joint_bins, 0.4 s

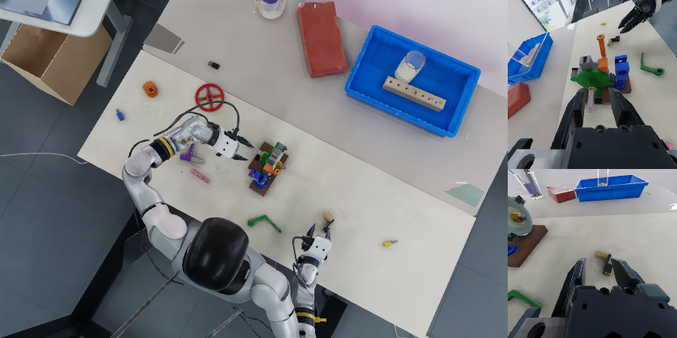R joints 45 -47 4 -35 43 -4 -14, 192 -221 58, 91 3 -42, 0 -100 -7, 37. L joints -62 65 -67 10 -46 -14 -54, 299 58 137, 9 -86 -50, -95 7 -29, 33. Camera 49 -72 1468, 16 7 -98, 40 -91 0

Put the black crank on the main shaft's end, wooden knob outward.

102 150 142 104 143 177 45 113 159 141 133 130 182 76 188 106
